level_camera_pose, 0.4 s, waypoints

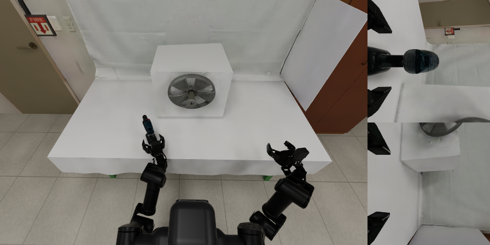R 509 806 554, -14 3 99, 99 6 13, 102. L -224 918 670, -42 0 91, 91 0 42, 102. Camera 992, -1 76 65, 100 1 0
R627701389486503599599506513102 L444729417458500591591500542102

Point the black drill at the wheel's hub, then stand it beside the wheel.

L443729420458500591591500542080
